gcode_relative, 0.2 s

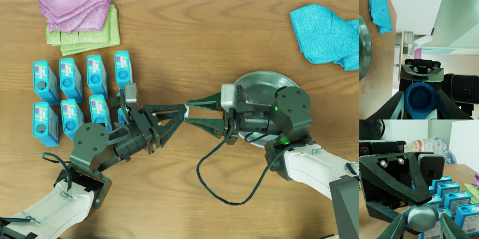R 285 -3 221, 10 99 -1, 99 -10 4, 31. L 283 21 221, 50 -87 -2, 2 -1 100, 29. Camera 28 38 915, 33 -2 -94, 0 -100 2

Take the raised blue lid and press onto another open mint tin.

T1 G91 G1 X0.0 Y-4.2 Z-0.4 A0.0 B0.1 C-0.2 S31.4
T2 G91 G1 X-0.5 Y3.9 Z-0.2 A0.1 B-0.4 C0.0 S20.3
